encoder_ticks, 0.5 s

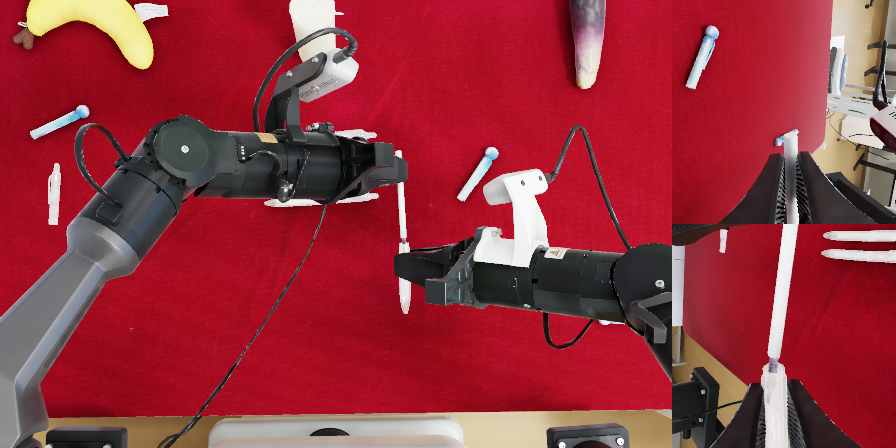R joints 11 86 -42 68 52 -40, 249 -80 210, 11 81 -58, 18 -59 -79, 10. L joints -29 115 -81 -68 49 10, 341 -63 214, 3 -84 -54, 3 -54 84, 5. Camera 257 -10 853, 5 0 -100, -2 -100 -1
2178,3025,1568,2824,2637,1594,10,1722,3351,1128,1279,2609,2165,5

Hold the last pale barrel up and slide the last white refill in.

2178,3025,1567,2824,2639,1594,0,1714,3337,1147,1273,2602,2173,0
